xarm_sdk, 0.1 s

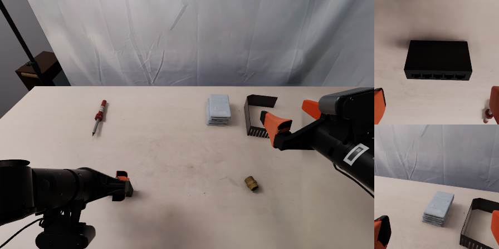R 266 -215 244, 93 28 -22, 29 -96 0, 99. L 193 179 100, 50 -6 -86, 6 100 -4, 100. Camera -15 -9 493, 71 -1 -71, -1 -100 0
right.set_servo_cartesian([266.5, -215.3, 244.0, 179.6, -77.3, 17.3])
right.set_gripper_position(842)
left.set_servo_cartesian([192.9, 178.9, 99.7, -177.5, 30.4, 177.6])
left.set_gripper_position(850)

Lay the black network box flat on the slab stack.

right.set_servo_cartesian([266.0, -213.3, 244.5, 180.0, -77.6, 17.3])
right.set_gripper_position(850)
left.set_servo_cartesian([193.0, 179.5, 98.7, -179.7, 30.2, 175.5])
